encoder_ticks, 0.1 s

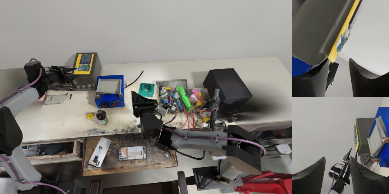R joints 64 103 62 39 60 92, 333 -13 256, 100 7 -1, -2 2 -100, 41. L joints 4 119 88 4 32 -86, 569 313 173, 78 -49 -40, 44 -3 90, 35. Camera -19 -11 814, 52 -8 -85, -9 -100 3
2775,3221,2758,2497,2732,3098,41,2089,3403,3044,2088,2417,1066,35

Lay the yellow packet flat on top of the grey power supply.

2775,3221,2758,2497,2732,3098,42,2084,3312,2961,2074,2402,1077,36
